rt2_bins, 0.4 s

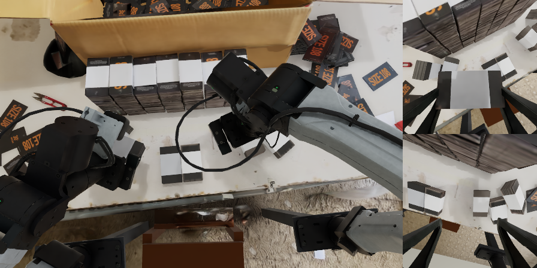R 244 -92 129, 5 6 -100, 33 -94 -4, 97. L 224 173 152, 41 -24 -88, -47 -88 2, 89. Camera 115 10 707, 22 -2 -97, -11 -99 0

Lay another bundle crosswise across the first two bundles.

0 140 95 128 137 132 72 0 120 83 127 127 125 152 59
